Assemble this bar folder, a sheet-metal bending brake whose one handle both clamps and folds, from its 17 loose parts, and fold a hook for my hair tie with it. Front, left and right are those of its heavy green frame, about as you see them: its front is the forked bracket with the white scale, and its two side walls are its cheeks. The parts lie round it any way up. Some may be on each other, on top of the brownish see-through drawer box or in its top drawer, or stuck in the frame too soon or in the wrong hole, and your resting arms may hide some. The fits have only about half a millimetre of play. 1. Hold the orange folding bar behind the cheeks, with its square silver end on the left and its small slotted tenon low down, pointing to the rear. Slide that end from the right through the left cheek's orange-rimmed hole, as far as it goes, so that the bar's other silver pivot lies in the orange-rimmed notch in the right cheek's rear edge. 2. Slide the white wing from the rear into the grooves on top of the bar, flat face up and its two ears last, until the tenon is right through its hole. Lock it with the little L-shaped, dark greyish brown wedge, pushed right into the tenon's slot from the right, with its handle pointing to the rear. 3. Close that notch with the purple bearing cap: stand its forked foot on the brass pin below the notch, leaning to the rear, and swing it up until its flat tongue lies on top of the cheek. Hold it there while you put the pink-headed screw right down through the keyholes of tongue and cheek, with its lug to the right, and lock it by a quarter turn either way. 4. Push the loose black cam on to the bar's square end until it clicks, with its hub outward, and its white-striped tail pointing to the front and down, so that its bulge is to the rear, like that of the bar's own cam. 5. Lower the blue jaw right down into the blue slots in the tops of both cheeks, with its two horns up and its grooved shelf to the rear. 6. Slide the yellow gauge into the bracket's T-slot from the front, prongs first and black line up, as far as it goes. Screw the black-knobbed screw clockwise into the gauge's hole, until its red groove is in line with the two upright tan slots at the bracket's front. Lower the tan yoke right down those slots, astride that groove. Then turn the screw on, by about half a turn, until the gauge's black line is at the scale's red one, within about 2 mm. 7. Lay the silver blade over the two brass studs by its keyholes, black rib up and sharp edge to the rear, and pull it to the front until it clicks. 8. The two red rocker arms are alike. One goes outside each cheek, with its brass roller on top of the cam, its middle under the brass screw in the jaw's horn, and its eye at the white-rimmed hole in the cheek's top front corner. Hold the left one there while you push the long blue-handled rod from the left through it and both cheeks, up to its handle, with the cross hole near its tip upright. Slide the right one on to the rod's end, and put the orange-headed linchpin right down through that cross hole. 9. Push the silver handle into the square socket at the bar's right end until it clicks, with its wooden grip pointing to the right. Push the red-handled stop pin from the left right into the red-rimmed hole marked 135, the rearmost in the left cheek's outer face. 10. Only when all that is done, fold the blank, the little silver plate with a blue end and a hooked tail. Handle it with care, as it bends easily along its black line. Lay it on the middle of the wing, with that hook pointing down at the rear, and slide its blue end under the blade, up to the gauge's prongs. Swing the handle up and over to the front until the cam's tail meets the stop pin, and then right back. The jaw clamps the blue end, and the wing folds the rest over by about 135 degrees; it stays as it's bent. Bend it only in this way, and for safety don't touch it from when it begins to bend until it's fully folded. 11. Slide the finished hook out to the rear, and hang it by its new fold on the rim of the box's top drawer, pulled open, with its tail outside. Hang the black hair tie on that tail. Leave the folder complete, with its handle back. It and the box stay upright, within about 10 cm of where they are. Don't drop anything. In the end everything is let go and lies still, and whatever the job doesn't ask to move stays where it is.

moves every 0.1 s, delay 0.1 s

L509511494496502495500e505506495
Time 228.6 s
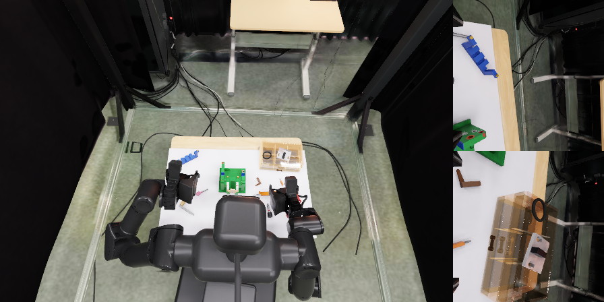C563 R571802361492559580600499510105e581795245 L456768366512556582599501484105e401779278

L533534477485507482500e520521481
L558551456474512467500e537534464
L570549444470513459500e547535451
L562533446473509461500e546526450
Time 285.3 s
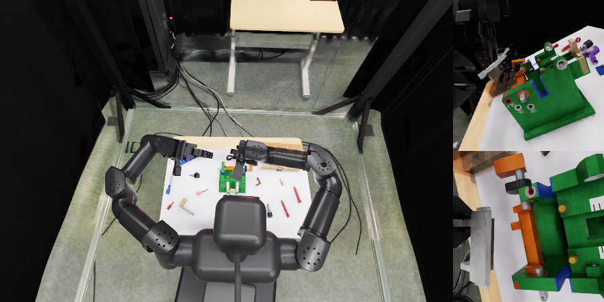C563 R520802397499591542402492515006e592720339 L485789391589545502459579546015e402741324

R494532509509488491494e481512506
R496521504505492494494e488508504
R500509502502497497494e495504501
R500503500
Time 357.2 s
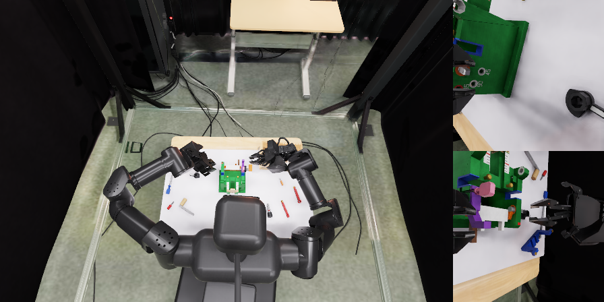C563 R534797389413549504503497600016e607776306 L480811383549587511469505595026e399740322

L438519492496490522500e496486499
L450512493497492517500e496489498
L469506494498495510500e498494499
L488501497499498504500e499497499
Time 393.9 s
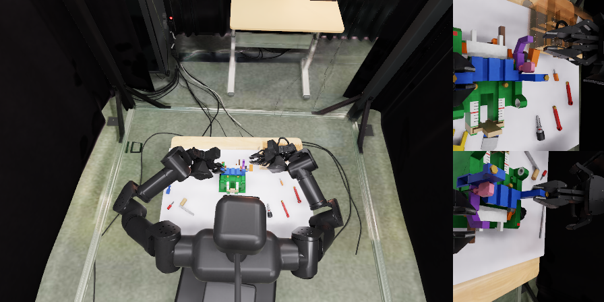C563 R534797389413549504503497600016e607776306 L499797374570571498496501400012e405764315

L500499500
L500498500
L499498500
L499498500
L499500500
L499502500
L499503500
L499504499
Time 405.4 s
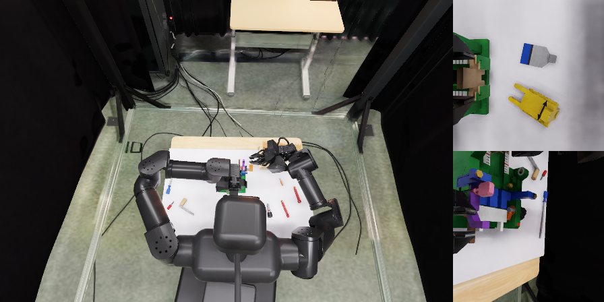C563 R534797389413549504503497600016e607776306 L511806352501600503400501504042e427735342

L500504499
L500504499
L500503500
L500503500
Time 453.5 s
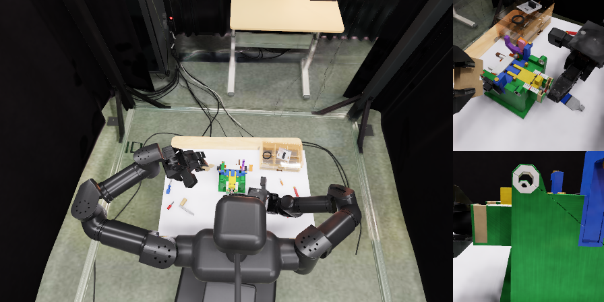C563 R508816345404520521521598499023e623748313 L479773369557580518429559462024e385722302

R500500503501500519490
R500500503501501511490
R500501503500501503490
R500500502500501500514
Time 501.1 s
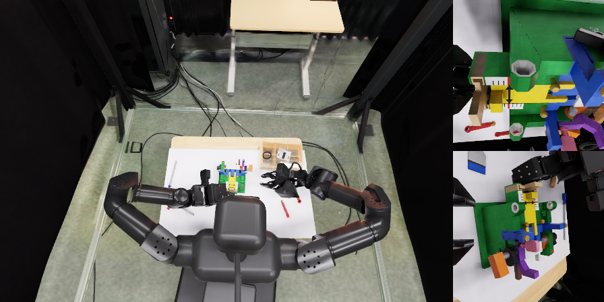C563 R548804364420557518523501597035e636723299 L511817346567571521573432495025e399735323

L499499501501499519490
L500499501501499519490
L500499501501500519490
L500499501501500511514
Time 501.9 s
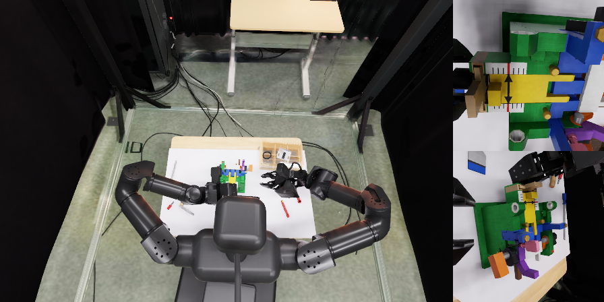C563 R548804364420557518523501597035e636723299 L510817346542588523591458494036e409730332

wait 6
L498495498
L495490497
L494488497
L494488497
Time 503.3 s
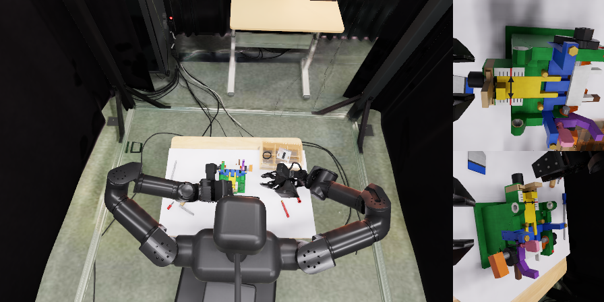C563 R548804364420557518523501597035e636723299 L503805346542588523590458494036e400723324

L480462508
L480461508
L479461508
L479462509
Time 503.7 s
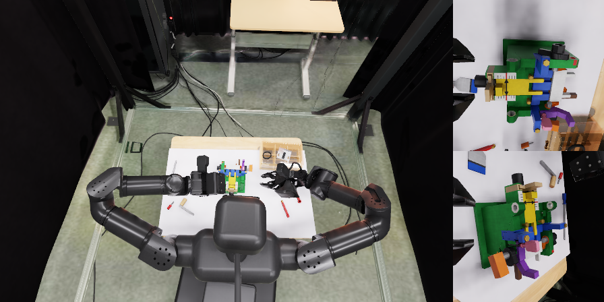C563 R548804364420557518523501597035e636723299 L494788349542588522590458494036e391717313

L488477507
L496492504
hold
hold
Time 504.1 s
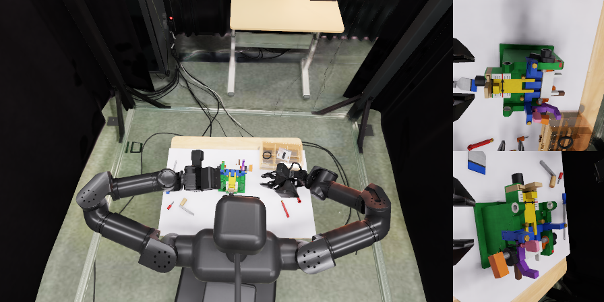C563 R548804364420557518523501597035e636723299 L491782351543587523590458494036e388716308

L499499501501501500500e499499498
L497494505503504498500e497499494
L494489509506509495500e494498487
L489487510508512494500e491499482
L483488507508513495500e491500479
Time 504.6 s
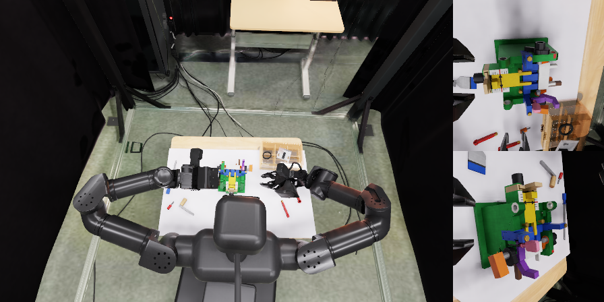C563 R548804364420557518523501597035e636723299 L489778353551583524586453479036e386715304

L479490503506513496500e491502479
L477493499504511497500e492503481
L479496497502508498500e494503485
L485499498501505500500e497502491
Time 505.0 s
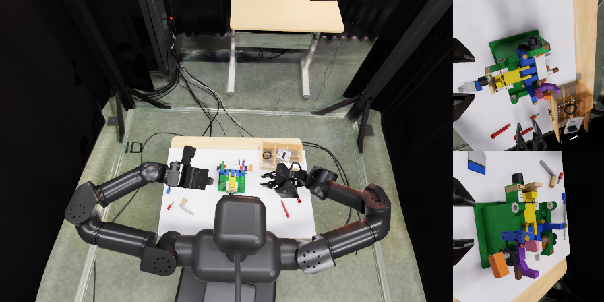C563 R548804364420557518523501597035e636723299 L482775352558579520579451463036e383716297

L493500500e499501497
hold
hold
hold
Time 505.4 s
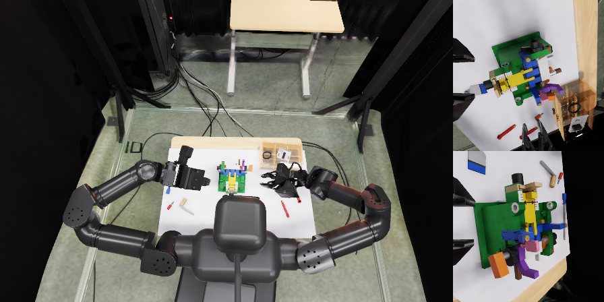C563 R548804364420557518523501597035e636723299 L480775352559579519578452460036e383716295

hold
R500499500501498500500e499500501
R499497501503495499500e499499503
R498495503507491497500e497498506
R496493505510487495500e496497508
R497492506512483493500e495497510
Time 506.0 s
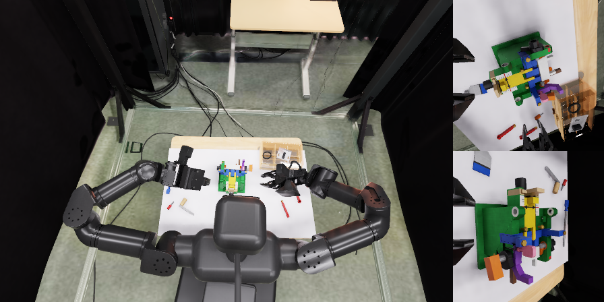C563 R547802364420559513511492599035e635722301 L480775352559579519578452460036e383716295

R499491507514479491500e494496512
R501493507516477489500e492496514
R504495510517476486500e491495515
R509497512517475483500e491495515
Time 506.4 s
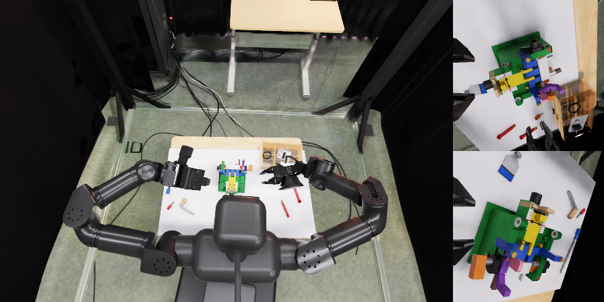C563 R548800365427568503480474595035e633721305 L480775352559579519578452460036e383716295

R514497516517474481500e490495516
R518498520517475480500e489495516
R522497525517477478500e489495515
R526495529516479476500e489495514
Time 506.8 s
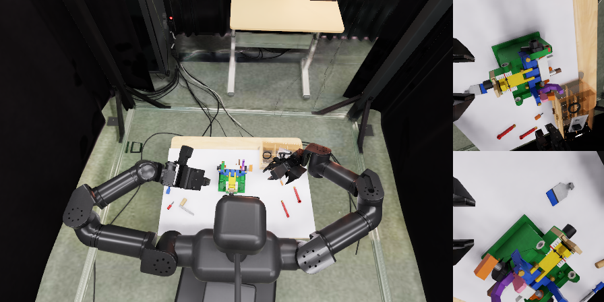C563 R556800371450587498439466572035e629719311 L480775352559579519578452460036e383716295

R528492533516482476500e489495514
R528489535515485477500e489495513
R528486535513487478500e490495512
R526483534512489480500e490496511
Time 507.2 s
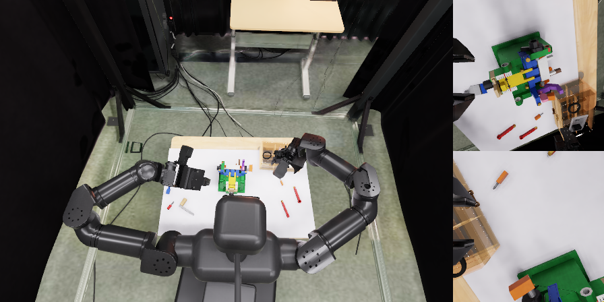C563 R570797385487598511412483545035e625717316 L479775352559579519578452460036e383716295

R523483531511492482500e492497509
R518485525509495485500e493498507
R512488518506496489500e495498506
R506493511504497494500e496499504
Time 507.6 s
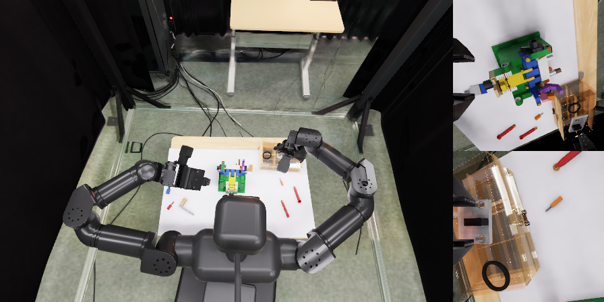C563 R579791396508597524407499536035e622716319 L479775352559579519578452460036e383716295

R501498505e498500502
hold
hold
hold
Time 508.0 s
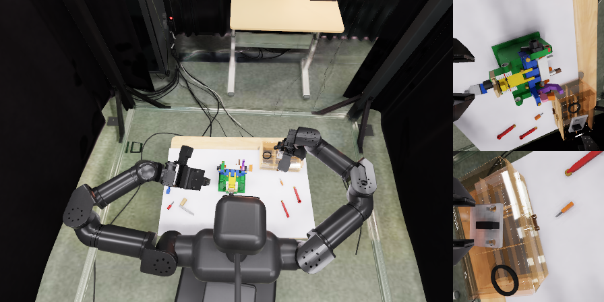C563 R580790397509596525406500535035e622716319 L479775352559579519578452460036e383716295

hold
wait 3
R501511502500500500494
R502522505500500500494
R503527504499501499495
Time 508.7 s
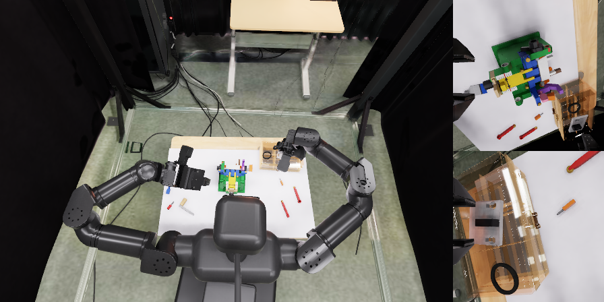C563 R579792398509596526406499534033e621716320 L479775352559579519578452460036e383716295

R504526504
R503520503
R504516502
R502510502
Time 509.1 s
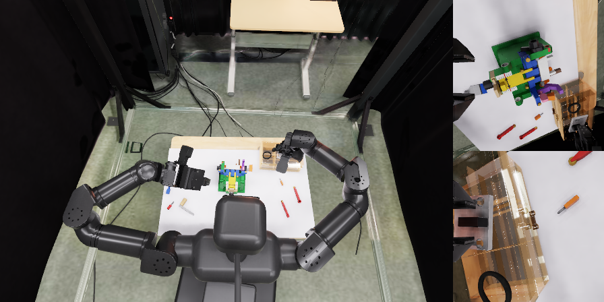C563 R580801400509596526406500535030e619719322 L479775352559579519578452460036e383716295

R502507501
R501504500
R502503500
R501501500500500500470
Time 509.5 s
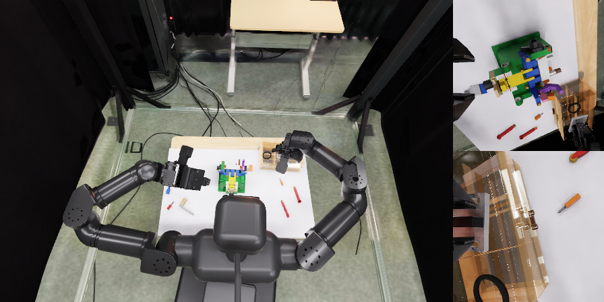C563 R580803400509596525406500535030e619720323 L479775352559579519578452460036e383716295

R501501500500500500470
R501501499499500500480
R501501499499500500489
R501501499500500500489
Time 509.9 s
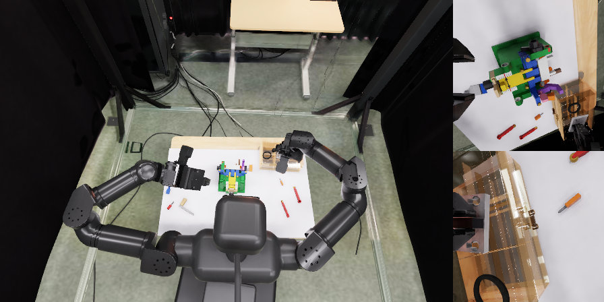C563 R580803400509596525406500535012e618720323 L479775352559579519578452460036e383716295

R501501499500500500489
R501495499
R502490499
R502485500
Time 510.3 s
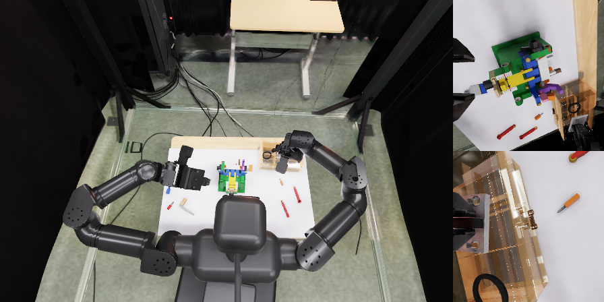C563 R580803400509596525406500535012e619720323 L479775352559579519578452460036e383716295

R501483501
R494476498
R487469495
R483464495
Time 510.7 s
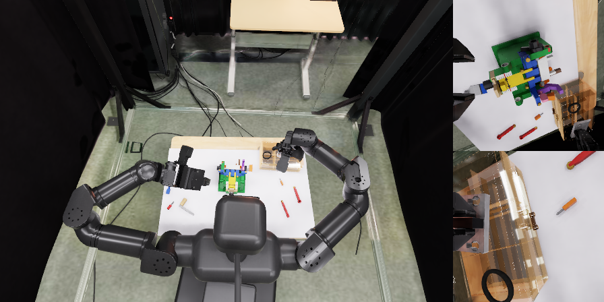C563 R578795398510597524406501535012e619717322 L479775352559579519578452460036e383716295

R483464495
R490478498
R497490501
R501498501
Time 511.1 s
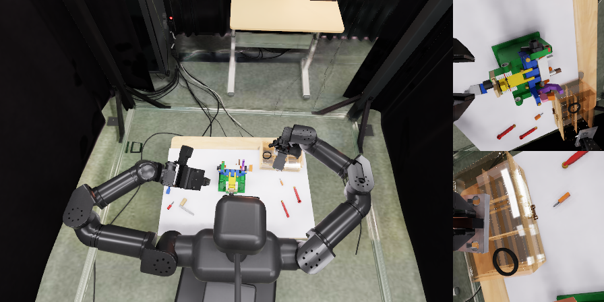C563 R573786397509596525406500535012e619714322 L479775352559579519578452460036e383716295

R501498500
R501498500
R501498500
R501498501
R501498501
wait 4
R486500499500498500490e495500505
R446501492501493499490e481500517
R397502477501487499490e462502531
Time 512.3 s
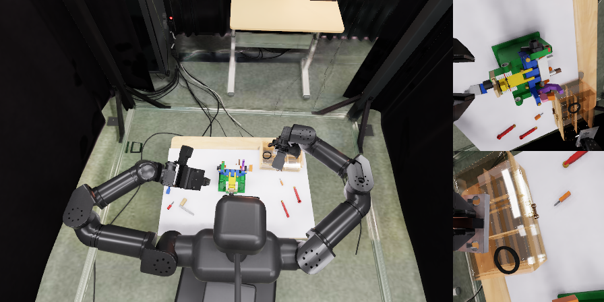C563 R570785397510596526406500534012e617714323 L479775352559579519578452460036e383716295

R366504455499481500490e447505538
R368505436498480501490e442507535
R392505431498483502490e448508526
R432503447498488502490e465507515
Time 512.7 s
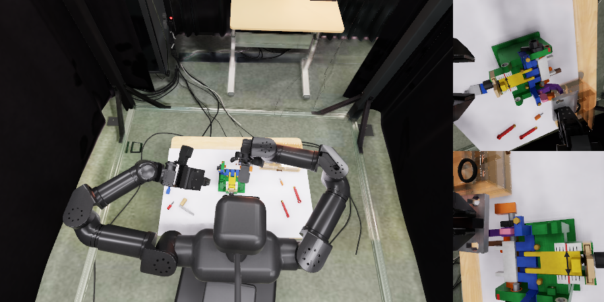C563 R523786380504596527401501514012e600715335 L479775352559579519578452460036e383716295

R471502475499494501490e484504506
R493501494
hold
hold
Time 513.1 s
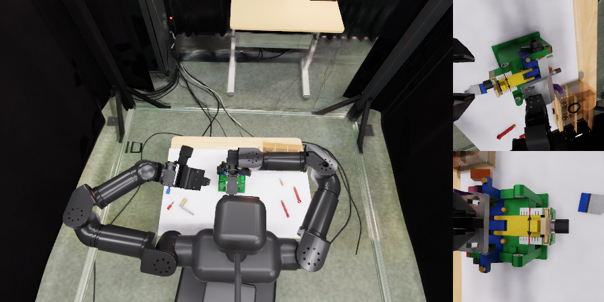C563 R511787371501596526400500506012e592717339 L479775352559579519578452460036e383716295

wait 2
R499512499e498506501
R499533500e495515503
R501541499e495518503
R503526498e497511502
R502508499
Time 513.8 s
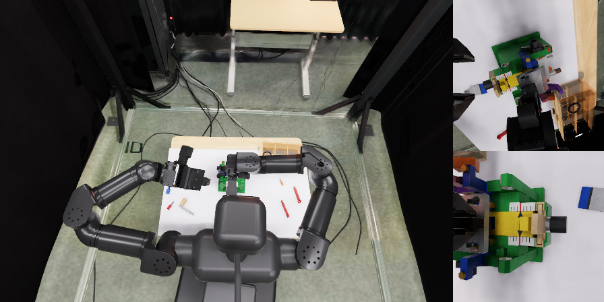C563 R511797371501596527400499505012e591721340 L479775352559579519578452460036e383716295

hold
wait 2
R500503502
R500505503
R500505503500501499490
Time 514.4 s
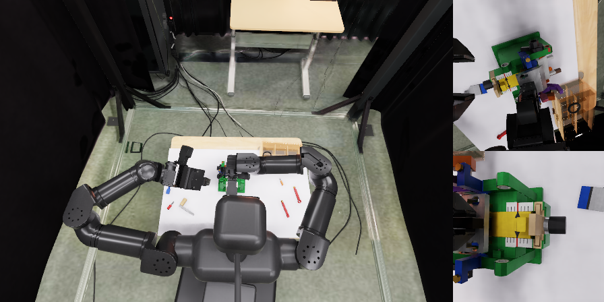C563 R511798371501596527400499506012e591722340 L479775352559579519578452460036e383716295

R500505503
R500506503
R501506503
R501504501
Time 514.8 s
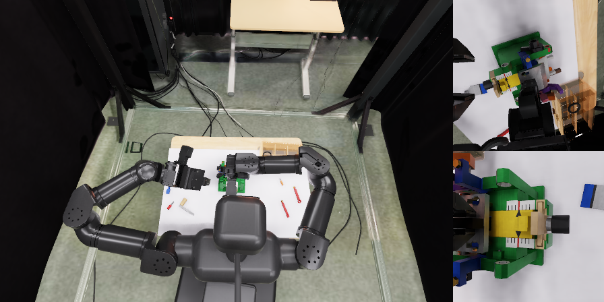C563 R511800372502596527400500507012e590722340 L479775352559579519578452460036e383716295

R501502501
R500502500
R500503500
R500504500
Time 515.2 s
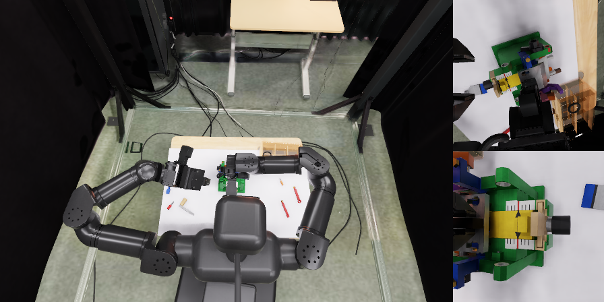C563 R511801372502596527400500506012e589723340 L479775352559579519578452460036e383716295

R500504500
R500504500
R500504500
R500504501
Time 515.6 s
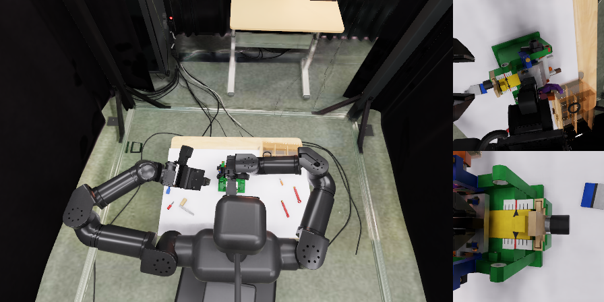C563 R511803372502596527400500506012e589724340 L479775352559579519578452460036e383716295

R500504501
R501503501
R501503501
R501505501
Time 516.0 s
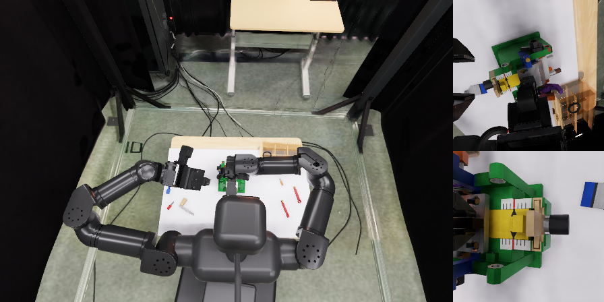C563 R511804372502596526400500506012e589724340 L479775352559579519578452460036e383716295

R500506501
R500505501
R500502501
hold
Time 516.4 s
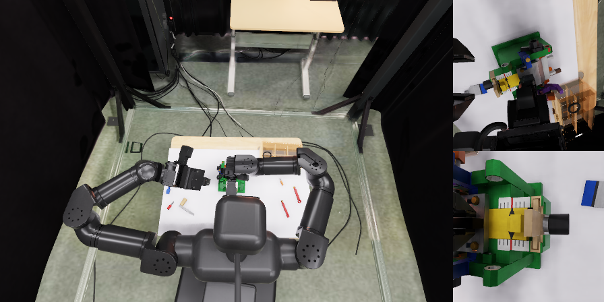C563 R511805373502596527400500506012e589725340 L479775352559579519578452460036e383716295

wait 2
R501501497
R500500494
R500500493
R500500492
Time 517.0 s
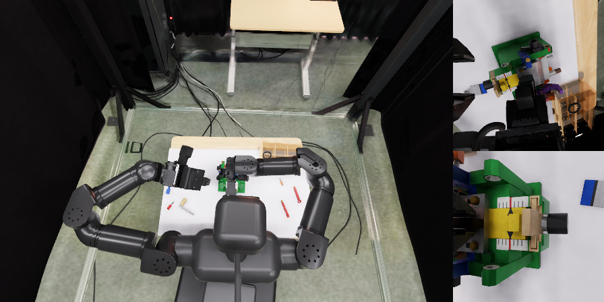C563 R511805372502596527400500507012e589725340 L479775352559579519578452460036e383716295

R500500492
R500500492499500500490
R500500494
R500500496
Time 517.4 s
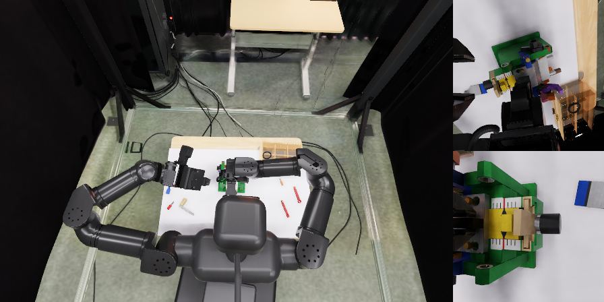C563 R511805370502596527400500507012e589725340 L479775352559579519578452460036e383716295

R500500497
R500500497
R500500497
R500500497
R500500497
R500500497
R500500497499499500514
R500500497499499500507
R500500498499500500505
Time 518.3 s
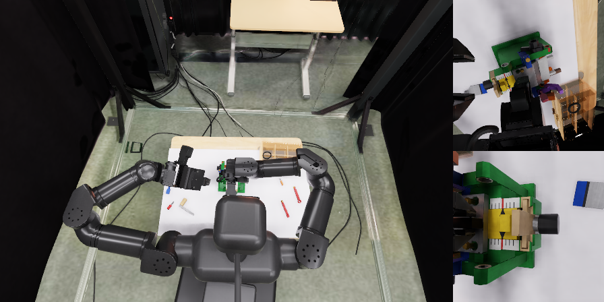C563 R511805369502597526400500507016e589725340 L479775352559579519578452460036e383716295

hold
hold
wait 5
R500494500
R500489499
